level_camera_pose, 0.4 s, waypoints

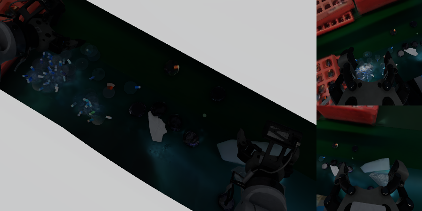R 256 712 83, 30 60 75, 93 0 -37, 121. L -220 700 362, 59 64 50, 62 4 -79, 80. Camera 933, 0 97 23, 100 0 0
R564678271530560575593500463121 L445675341559564550562504421080

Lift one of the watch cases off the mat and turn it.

L473692317552581527537507407079
